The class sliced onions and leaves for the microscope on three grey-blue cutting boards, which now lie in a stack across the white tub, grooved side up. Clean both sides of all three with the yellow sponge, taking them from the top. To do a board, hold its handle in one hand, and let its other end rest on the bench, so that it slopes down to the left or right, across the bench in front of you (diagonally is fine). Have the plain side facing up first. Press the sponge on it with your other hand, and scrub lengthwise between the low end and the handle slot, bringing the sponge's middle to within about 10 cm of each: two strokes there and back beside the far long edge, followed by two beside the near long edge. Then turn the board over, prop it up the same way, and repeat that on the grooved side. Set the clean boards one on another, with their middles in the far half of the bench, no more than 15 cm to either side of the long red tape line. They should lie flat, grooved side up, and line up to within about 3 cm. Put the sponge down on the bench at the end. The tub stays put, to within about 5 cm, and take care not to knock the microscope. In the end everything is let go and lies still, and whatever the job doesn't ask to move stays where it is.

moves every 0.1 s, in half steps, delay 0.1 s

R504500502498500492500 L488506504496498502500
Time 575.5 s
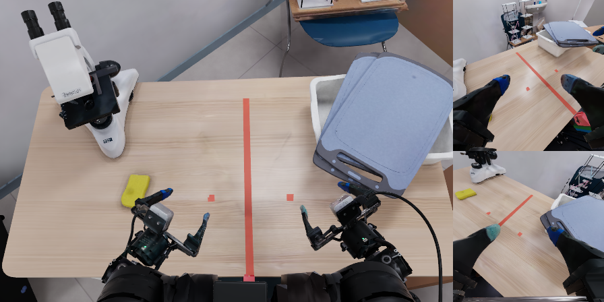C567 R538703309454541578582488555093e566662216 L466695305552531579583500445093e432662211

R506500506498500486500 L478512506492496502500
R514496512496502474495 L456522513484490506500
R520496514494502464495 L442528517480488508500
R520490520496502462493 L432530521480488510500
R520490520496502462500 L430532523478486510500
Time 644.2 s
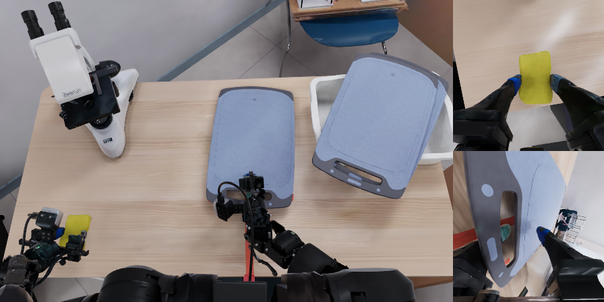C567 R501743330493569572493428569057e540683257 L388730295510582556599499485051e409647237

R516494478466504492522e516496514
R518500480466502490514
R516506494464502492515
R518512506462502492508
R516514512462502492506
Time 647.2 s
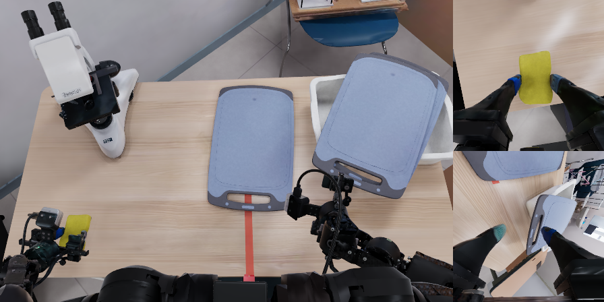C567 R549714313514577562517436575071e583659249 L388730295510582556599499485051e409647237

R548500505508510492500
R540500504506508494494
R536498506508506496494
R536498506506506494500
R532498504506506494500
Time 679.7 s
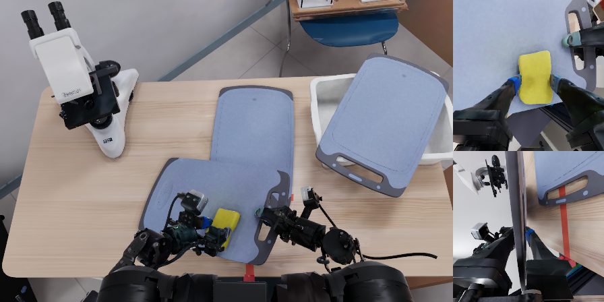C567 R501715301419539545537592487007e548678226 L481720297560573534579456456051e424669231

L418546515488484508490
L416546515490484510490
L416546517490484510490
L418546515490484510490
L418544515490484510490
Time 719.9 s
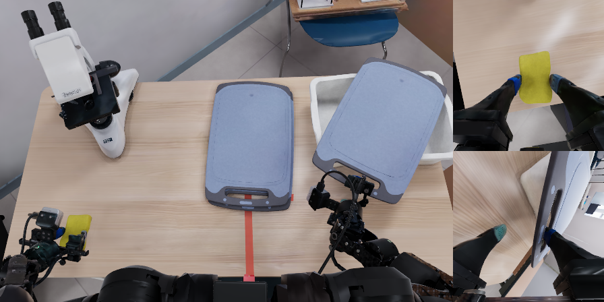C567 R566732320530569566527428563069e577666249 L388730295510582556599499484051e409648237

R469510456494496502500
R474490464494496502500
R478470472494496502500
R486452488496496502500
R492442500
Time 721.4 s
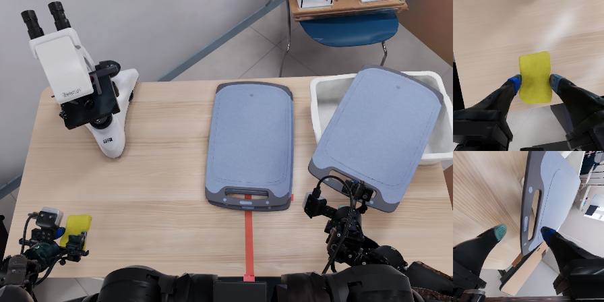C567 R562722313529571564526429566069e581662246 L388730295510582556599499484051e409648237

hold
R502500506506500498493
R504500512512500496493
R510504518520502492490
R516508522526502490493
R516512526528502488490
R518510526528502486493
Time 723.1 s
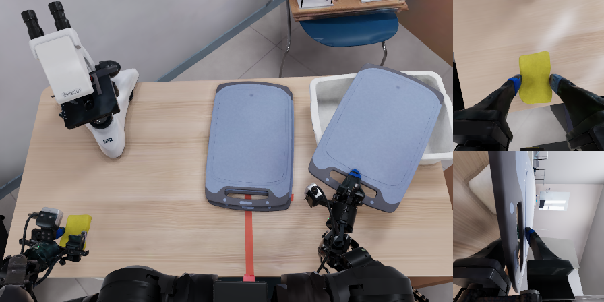C567 R568722330539516591505401515009e564676247 L388730295510582556599499484051e409648237

R508478498502504500492
R508454498506504500492e508494470
R508418498510502500492e520486460
R508394500514502500493
R502378502518500500493
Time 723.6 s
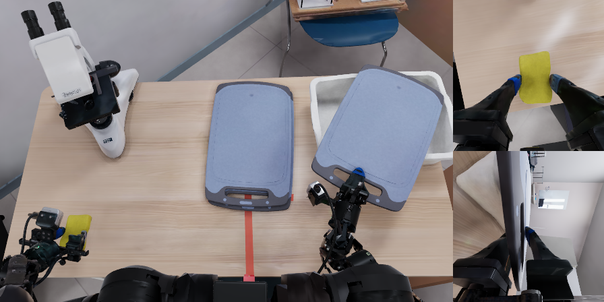C567 R569714329541515590505401515007e567675243 L388730295510582556599499484051e409648237

R500376504520500498494
R484384504522490498494
R470400500520480498493
R448432489514466498491e526470476
R434450485514458498491e522470476
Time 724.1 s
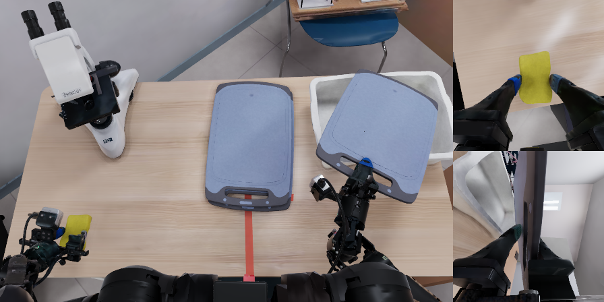C567 R565695327535512593505401511010e575667238 L388730295510582556599499484051e409648237

R428458481512456500491
R430460479512456500491
R428460479512456502491
R424460477512454502491
R424460477512454504491e514478494
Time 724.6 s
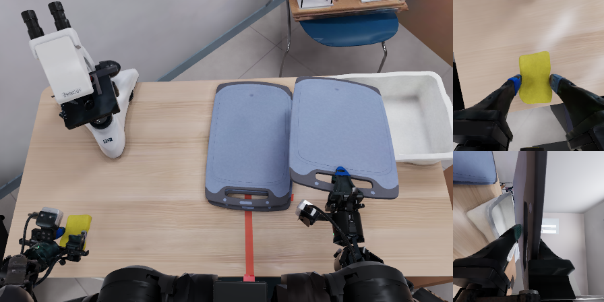C567 R546693321496514599501401514010e581659235 L388730295510582556599499484051e409648237

R424460477512456504491e510482496
R430464479512456504491
R434470481512456504491
R442484483510456506491
R448494487508458504491
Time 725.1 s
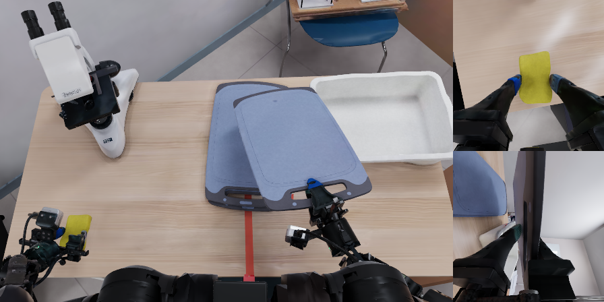C567 R530692315462515591497401515010e583655235 L388730295510582556599499484051e409648237

R458502490510460502491e496510510
R460502494510460504491e492518508
R460502496510460506491
R462500498510462506491
R460502498510462506491
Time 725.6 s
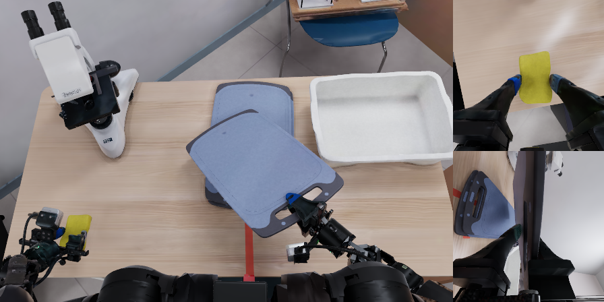C567 R518701309432520570489402517010e583658239 L388730295510582556599499484051e409648237

R458502494508460506491
R456504495508460506491
R462500500508466508491e474534522
R472490506508478510491e476528512
R478486510508484510491
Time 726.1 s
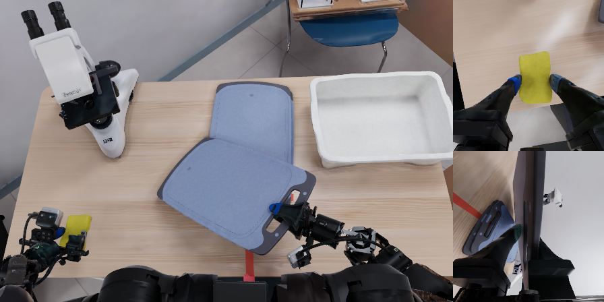C567 R509709304412523542482403516010e579664245 L388730295510582556599499484051e409648237

R480484514510486508491
R480484512510488508491
R478484504508488510491
R480484502508488510491
R484482506508492510491
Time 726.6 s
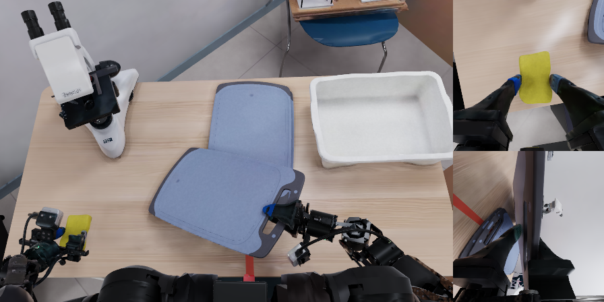C567 R505711303407523530481403513010e576668248 L388730295510582556599499484051e409648237

R486484506506492508491
R484486504506490508491
R482488500504490508491e484514506
R486486502504494508491e486512502
R492484506504498508491
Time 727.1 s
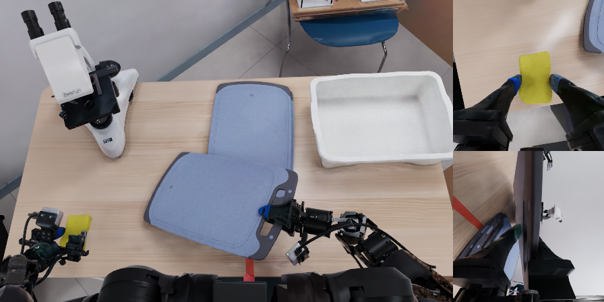C567 R502712303405522523480403512010e574669250 L388730295510582556599499484051e409648237

R496482508506502508491
R496482508506502506491
R496482508506502506491
R496482508504502508491
R496482508504502508491
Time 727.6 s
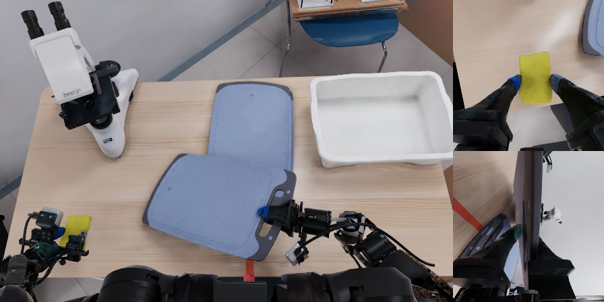C567 R502712302405522523480403511010e573670250 L388730295510582556599499484051e409648237

R496484508504502506491
R496488504
R496492502
R498494502
hold
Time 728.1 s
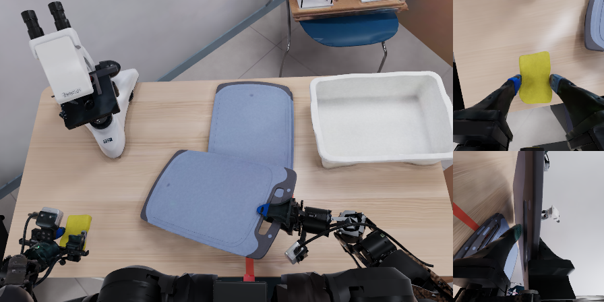C567 R502711303405520524483402510010e573670250 L388730295510582556599499484051e409648237

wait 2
R500508500500498498491
R500518500498500496491
R500520500490502492491
R502518500480504488491
R502496498468506486491
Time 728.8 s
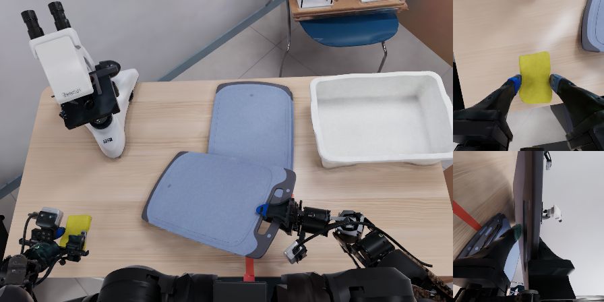C567 R501711304405522525482403515010e574670250 L388730295510582556599499484051e409648237

R506488494460506482491
R506480490458508484491
R506482488458508486492
R506484488458508494492 Le496490508
R508484488460510500493 Le496490508
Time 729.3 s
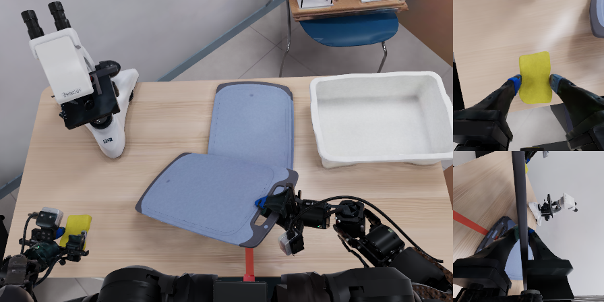C567 R501705305409534524479413544008e578666250 L388730295510582556599498484051e409647237

R508486488460512502493
R508488486460512504493
R506488488460512506493
R506490486460510508494
R506492486460510508494
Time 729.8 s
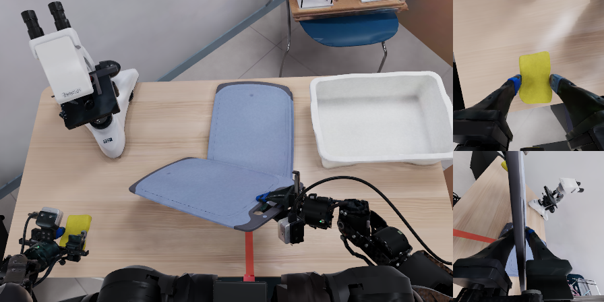C567 R501698305409532526496430571007e579664247 L388730295510582556599499484051e409647238

R506492486460510508494
R504494484460510508494
R502496480458508508494
R502496478458508508494
R500498474458506508494e516480498
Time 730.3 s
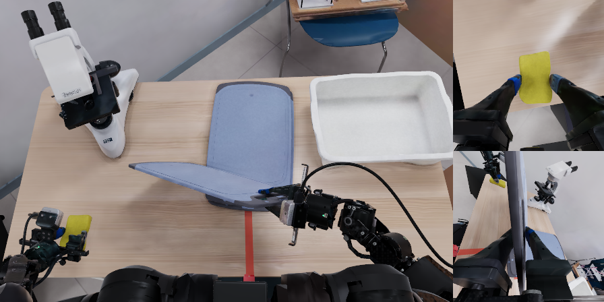C567 R502692306410529532517455588007e580663245 L388730295510582556599499484051e408646238

R498502472458504508494e518476504
R498504472458502508494 Le496492508
R498508472460504508494 Le496490508
R498508472460504508494
R498512472460504508494e512484500
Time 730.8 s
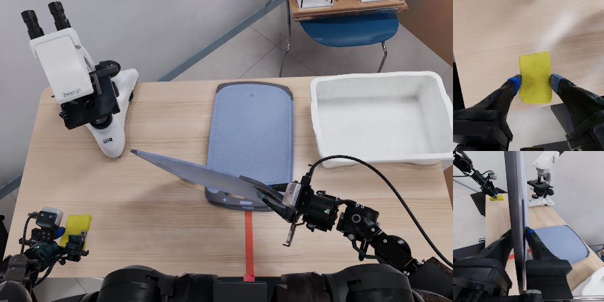C567 R502688306411527537535488593007e582660244 L388730295510582556599499484051e408646239

R498514474462504508494e512484504
R496520474462502508494 L504498504
R494522472462502510494 L508496508
R494526470462502510494 L522490524498500496490
R494528472462504510494 L532484538494500492490
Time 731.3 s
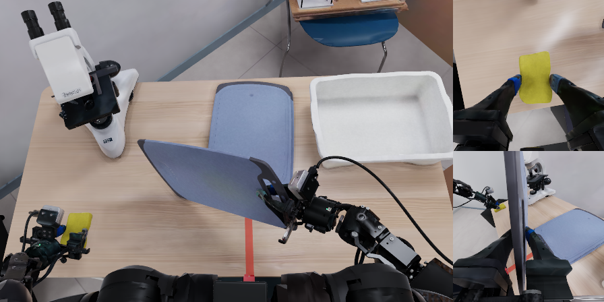C567 R503688306413528541547522585007e583659244 L389729296510582556599498485051e408645239

R494530472462504510494 L543478554496502490490
R492532472464504512494 L545472563498502490490
R492534474464504512494 L547472563498502490490
R494536476464504514494 L547472563498502490490
R494538478466504512494 L547472563498502488490
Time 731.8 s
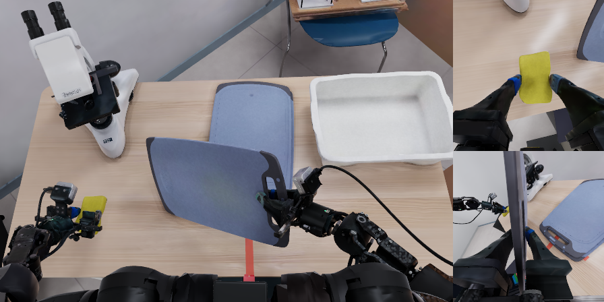C567 R502693305415530544553553566007e581661242 L399725308517585550598490484051e408646242

R494540478466506512494 L551474563498502488490
R494544478466506514494 L551476563500500488490
R494548478466506514494 L553480561498500488490
R494548478468506512494 L559494551496502488490
R494548478468506512494e472526476 L563502549498502488490
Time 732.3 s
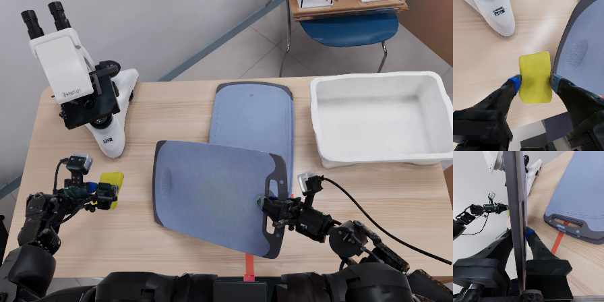C567 R502701304418533546552577537007e578664240 L410720322525585547597481484051e410653248

R496550480468506512494e466528470 L563510543496502488490e530548534
R498548482468508512494 L564514541494502490490e532548538
R500544486470510512494 L565510547496500488490
R500540486470510512494 L563508547496500490490
R498534486472508512494e436532459 L562512541496502490490
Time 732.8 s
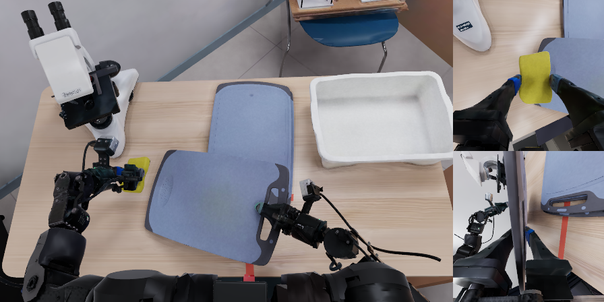C567 R501711303420537546544590504007e571670236 L426723333533584543594471484051e417663256

R500528488474508512494 L562514539496502490490
R500516490488502506494 L538510524496500494490
R500510490496498502494 L532512518496500494490
R500508490e468508482 L530516514496502496490
R500508490500498500494e462510480 L538516516496502494490
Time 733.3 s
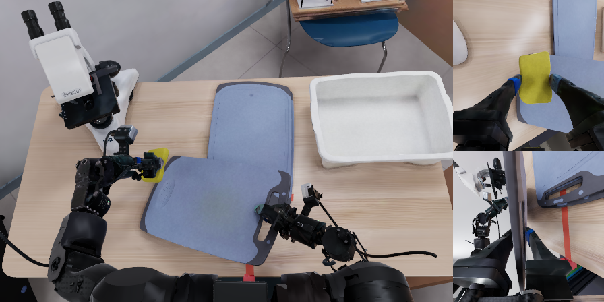C567 R501714303420539546537592487007e561675231 L437726340539583541592464485051e423667264

R498508488 L530512512
R498508490 L520510508
R498506492 L518510506498502498490
R498506492e460510486 L518508506
R500504492e450512485 L516506506
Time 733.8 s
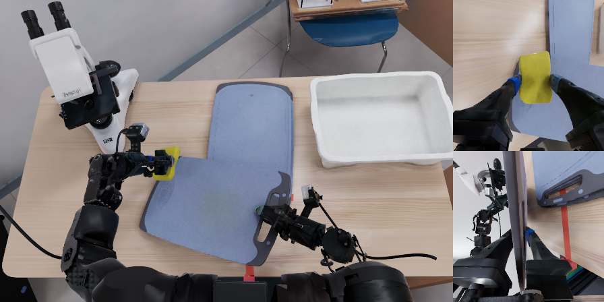C567 R501715302420538546537592488007e557676228 L443729342542582539591461485051e427669268

R500504494 L514506506498502498490
R502504496 L516506506
L514506506
Re466506494 L510504502
Re466506494 L504502502
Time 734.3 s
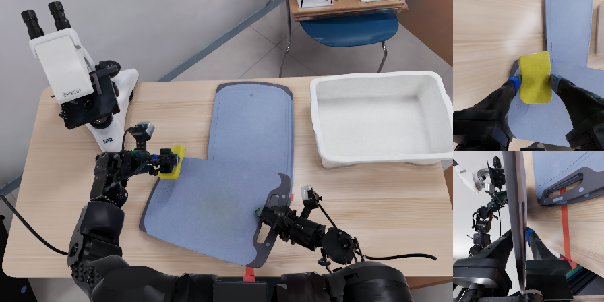C567 R501715301419539545537592488007e551677227 L446730343544582537590459484051e429669270

hold
hold
hold
hold
hold
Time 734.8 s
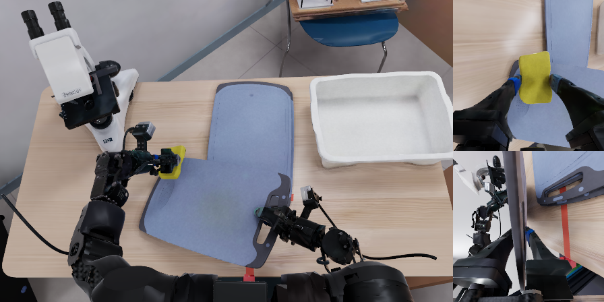C567 R501715301420539545537592487007e549678226 L446730343543582537590460485051e429669270

hold
hold
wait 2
L508524482500498498490
L514546464
L512544460
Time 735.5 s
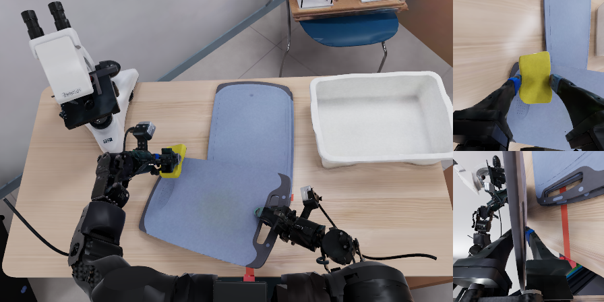C567 R501715301420539545537592487007e548678226 L447733341543581540590459485051e430670269

L512538476
L516534494
L538514484502506498490
L556490473504512498490
L572474467504518496490
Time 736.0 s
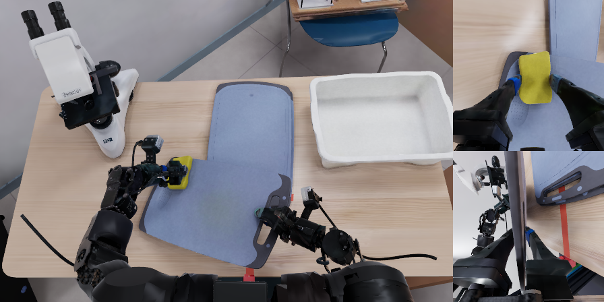C567 R501715301420539545537592487007e548678226 L452738338543581540590460484051e431673266

L574476461502518496490
R498498502 L574476459502518496490
L572478459502518496490
L572478459502520498490
L570478459502518498490
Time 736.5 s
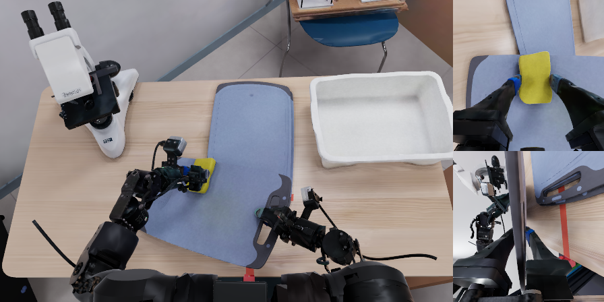C567 R501715301420539545537592487007e548678226 L468730333550577539586459470051e430674261

L572476459502518496490
L572476461502518498490
L574476461502520498490
L574474461502518496490
L572476461502518496490e520514492
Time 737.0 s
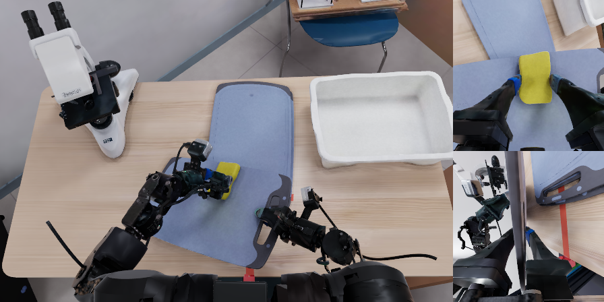C567 R501716301420539545537592487007e548678226 L485722327557574536580460456051e432676259

L572474461502518496490
L572474461502518496490
L518498482498506498490
L466522502494494500490
L434538515490486504490
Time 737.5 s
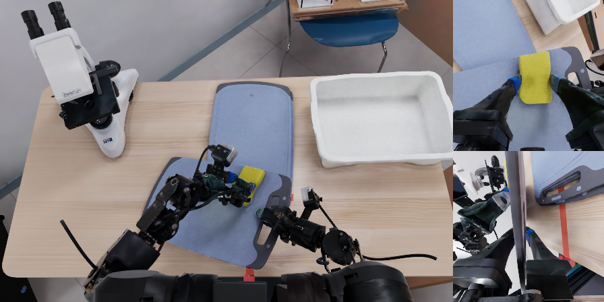C567 R501716301420539545537592487007e548678226 L496717323563571532574458448051e434677258

L422546519490482508490
L422546519490484506490
L424544517488484506490
L420544517488484508490
L420546517490484508490
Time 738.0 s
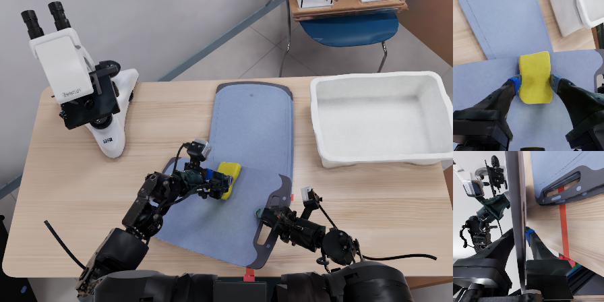C567 R501716301420539545538592487007e548678226 L481724329558573536580457459051e432676259

L420546517490482508490
L420546515488482508490
L420546515488484506490
L420546515488484506490
L420546515488482508490
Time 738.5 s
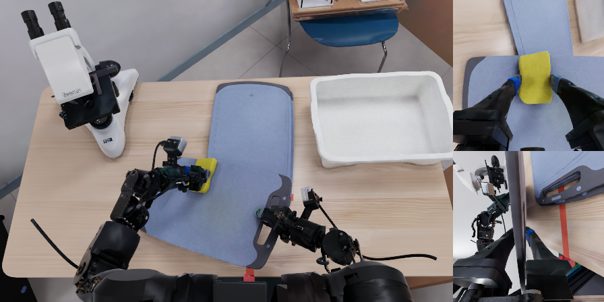C567 R501716301420539545538592487007e548678226 L465732335552576539585457472051e431675262

L422546511486482508490
L426546511486484506490
L476520492492496504490
L528496472498508504490
L562480461502518500490
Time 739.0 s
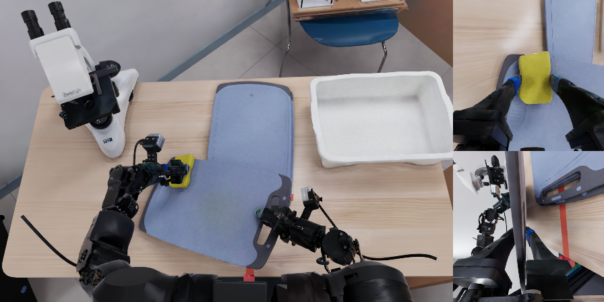C567 R501716301420539545538592487007e548678226 L453737338544580541590459483051e432674266

L572476461502520496490
L574478459502518496490e506514468
L570478459502518498490e508514470
L572478459502518496490
L574476461502518496490
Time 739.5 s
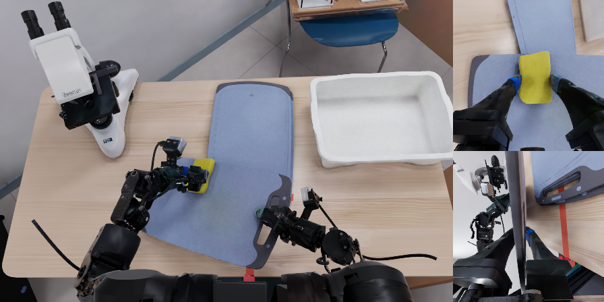C567 R501716301420539545538592487007e548678226 L467730333550577539586460470051e432676260

L574476461502518496490
L574476461502518496490
L574476461502518498490
L572476461502518498490
L574474461502518496490
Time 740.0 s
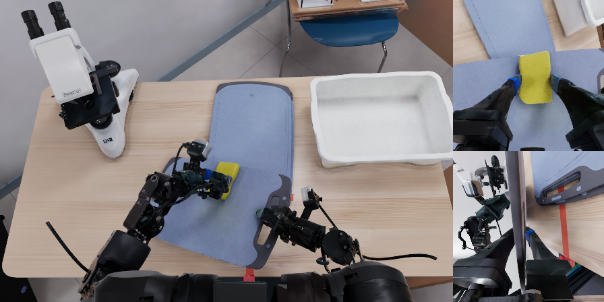C567 R501716301420539545538592487007e548678226 L484723328556575536581460457051e433677257

L572476461502518496490
L572474461502518498490
L520500480498506500490
L470522500494496500490
L434538515490486502490
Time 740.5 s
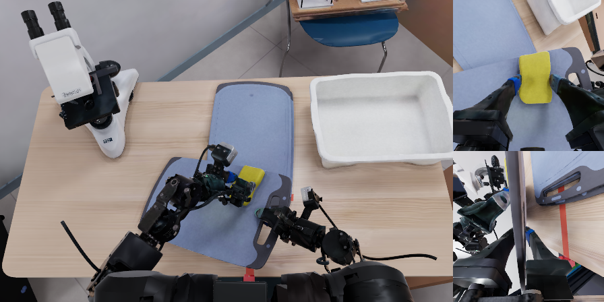C567 R501716301420539545538592487007e548678226 L497717323562571533575459448051e436679257

L420544519488482508490
L420548517488484508490
L424544517490486506490
L420546519490484508490
L420546517488482508490
